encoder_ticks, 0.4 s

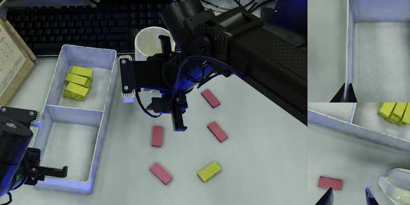R joints 31 110 92 -50 -19 -65, 360 -28 114, 11 45 -89, 98 13 18, 34. L joints -32 66 33 -21 -16 -19, 260 189 60, 56 -8 -83, -14 -99 0, 2. Camera -5 -5 711, 51 -4 -86, -1 -100 4
2397,3303,3096,1483,1834,1303,34,1680,2803,2420,1806,1870,1827,2

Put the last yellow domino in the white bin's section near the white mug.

2369,3242,2996,1446,1830,1176,35,1680,2803,2420,1806,1870,1827,0
